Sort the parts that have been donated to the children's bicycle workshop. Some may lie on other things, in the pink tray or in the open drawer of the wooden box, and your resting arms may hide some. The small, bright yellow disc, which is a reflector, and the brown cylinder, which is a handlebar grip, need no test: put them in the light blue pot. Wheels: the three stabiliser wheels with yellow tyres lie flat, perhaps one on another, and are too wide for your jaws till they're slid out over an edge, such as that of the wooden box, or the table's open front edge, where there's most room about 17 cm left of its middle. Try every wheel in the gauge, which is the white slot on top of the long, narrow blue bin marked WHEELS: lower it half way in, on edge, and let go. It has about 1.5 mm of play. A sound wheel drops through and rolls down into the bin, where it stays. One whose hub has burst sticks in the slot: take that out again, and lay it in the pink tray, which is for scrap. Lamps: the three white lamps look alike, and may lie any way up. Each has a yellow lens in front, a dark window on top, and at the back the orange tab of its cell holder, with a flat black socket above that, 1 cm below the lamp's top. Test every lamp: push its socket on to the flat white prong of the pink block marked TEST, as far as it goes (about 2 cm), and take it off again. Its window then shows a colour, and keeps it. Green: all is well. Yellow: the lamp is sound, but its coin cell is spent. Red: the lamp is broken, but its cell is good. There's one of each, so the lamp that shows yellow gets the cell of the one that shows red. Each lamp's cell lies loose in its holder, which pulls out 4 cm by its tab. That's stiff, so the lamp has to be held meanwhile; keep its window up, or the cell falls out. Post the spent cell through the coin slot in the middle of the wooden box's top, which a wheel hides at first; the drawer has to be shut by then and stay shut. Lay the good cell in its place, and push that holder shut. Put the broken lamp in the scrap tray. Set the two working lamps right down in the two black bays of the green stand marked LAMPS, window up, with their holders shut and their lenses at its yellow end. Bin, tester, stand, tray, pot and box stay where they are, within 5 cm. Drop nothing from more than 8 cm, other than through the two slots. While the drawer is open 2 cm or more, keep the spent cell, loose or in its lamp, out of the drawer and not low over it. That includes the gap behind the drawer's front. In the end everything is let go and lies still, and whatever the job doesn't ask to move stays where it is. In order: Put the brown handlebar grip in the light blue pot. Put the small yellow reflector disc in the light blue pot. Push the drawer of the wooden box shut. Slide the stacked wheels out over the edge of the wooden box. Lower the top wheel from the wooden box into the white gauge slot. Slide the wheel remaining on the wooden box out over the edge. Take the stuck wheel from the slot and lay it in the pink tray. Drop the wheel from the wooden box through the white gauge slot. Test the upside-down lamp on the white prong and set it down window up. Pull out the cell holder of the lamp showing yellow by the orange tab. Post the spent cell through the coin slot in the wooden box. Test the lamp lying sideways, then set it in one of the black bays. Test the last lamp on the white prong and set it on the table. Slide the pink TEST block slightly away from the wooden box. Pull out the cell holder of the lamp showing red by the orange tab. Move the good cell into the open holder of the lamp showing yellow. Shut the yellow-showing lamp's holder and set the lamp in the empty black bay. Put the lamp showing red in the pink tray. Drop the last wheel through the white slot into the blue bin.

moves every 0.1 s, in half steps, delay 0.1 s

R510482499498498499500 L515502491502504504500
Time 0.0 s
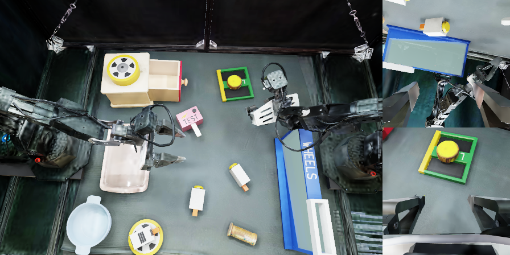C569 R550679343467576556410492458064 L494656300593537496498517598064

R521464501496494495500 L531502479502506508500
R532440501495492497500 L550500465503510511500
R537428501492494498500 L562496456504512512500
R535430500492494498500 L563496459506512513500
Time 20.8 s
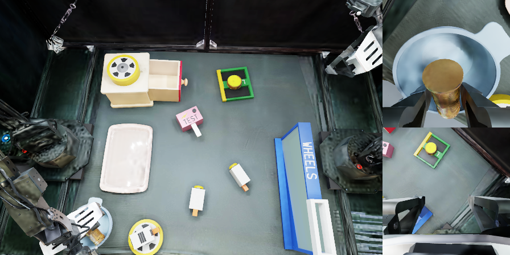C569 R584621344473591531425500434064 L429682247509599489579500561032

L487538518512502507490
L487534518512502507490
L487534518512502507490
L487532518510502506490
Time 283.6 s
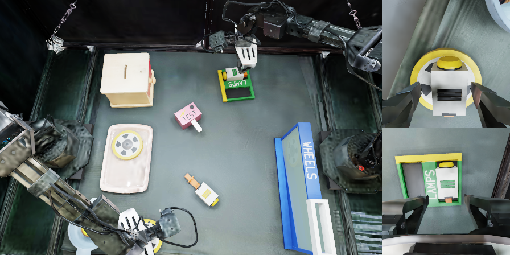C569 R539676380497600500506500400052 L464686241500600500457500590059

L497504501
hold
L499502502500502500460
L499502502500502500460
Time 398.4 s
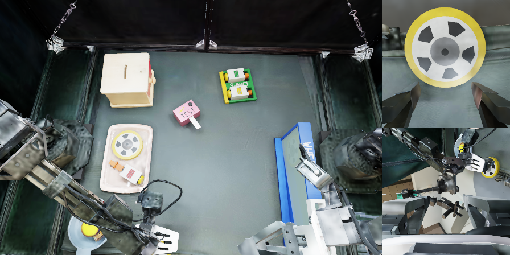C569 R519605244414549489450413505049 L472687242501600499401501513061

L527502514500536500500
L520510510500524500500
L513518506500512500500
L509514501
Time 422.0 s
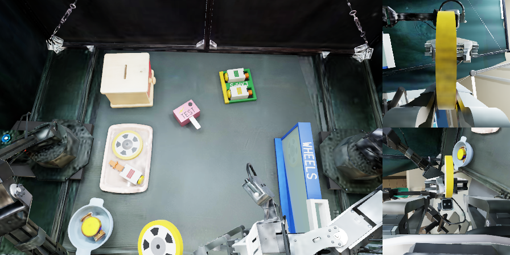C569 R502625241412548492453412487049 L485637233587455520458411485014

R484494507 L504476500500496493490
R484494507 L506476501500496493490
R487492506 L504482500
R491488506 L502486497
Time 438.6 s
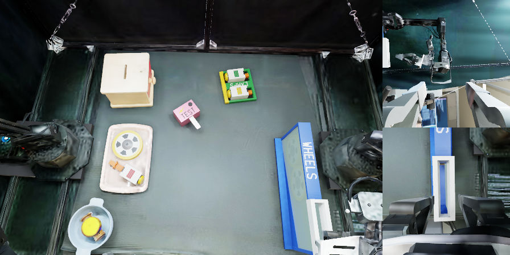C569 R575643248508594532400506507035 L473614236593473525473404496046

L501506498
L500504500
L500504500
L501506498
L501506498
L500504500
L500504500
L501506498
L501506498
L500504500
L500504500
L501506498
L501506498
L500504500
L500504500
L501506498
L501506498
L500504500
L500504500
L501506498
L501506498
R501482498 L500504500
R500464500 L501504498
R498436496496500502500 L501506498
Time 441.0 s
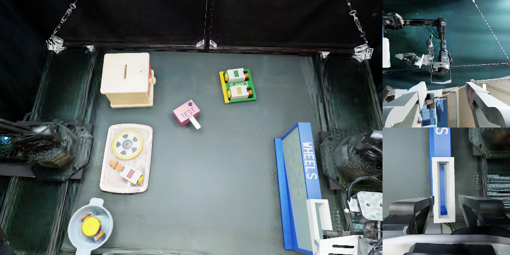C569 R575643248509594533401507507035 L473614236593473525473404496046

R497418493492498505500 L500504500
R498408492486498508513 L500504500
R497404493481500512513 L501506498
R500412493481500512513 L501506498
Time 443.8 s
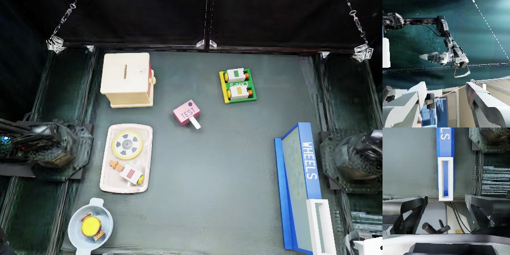C569 R575618246501598519400500505056 L473614237593473525473404496046

L501506498
L501506498
L501504498
L500504500
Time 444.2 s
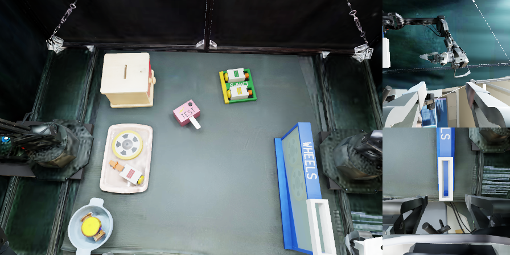C569 R575618246501598519400500505056 L473614237593473525473404496046

L500504500
L501506498
L501506498
L500504500
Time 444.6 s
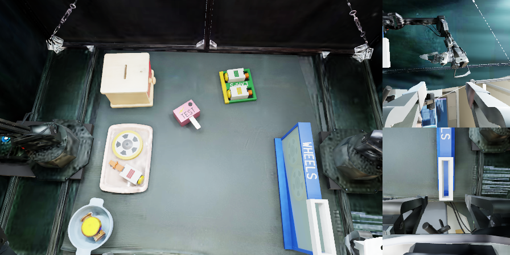C569 R575618246501598519400500505056 L473614237593473525473404496046

L500504500
L501506498
L501506498
L500504500
L500504500
L501506498
done
